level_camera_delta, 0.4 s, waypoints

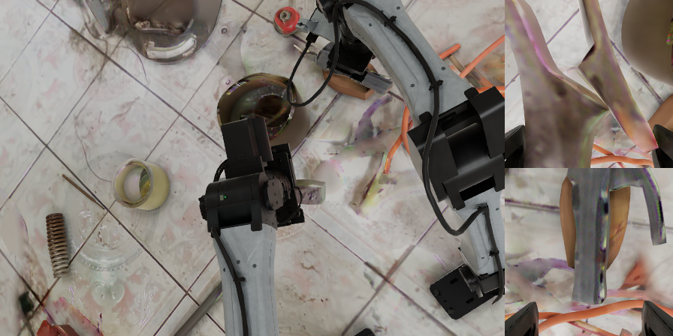R -54 722 334, -8 100 4, 51 0 86, 66. L -191 679 106, -7 97 23, -13 -23 96, 81. Camera 868, -34 92 19, 94 34 0

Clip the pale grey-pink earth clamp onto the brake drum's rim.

R500500500500500500499 L501487504505502493459
